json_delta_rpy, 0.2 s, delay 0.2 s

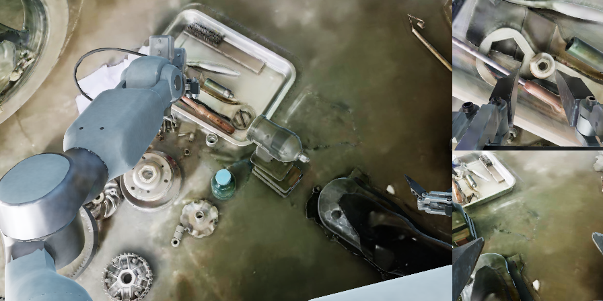R 297 -341 239, 79 20 -58, 25 -97 1, 101. L 615 47 46, 32 -21 -92, -27 -95 12, 35. Camera 112 71 1203, 29 -7 -96, -22 -97 0

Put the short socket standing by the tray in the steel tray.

{"left": {"position": {"x": -49.0, "y": -7.1, "z": 6.7}, "rotation": {"roll": 1.3, "pitch": 1.9, "yaw": -11.7}, "grip": 0.40}}
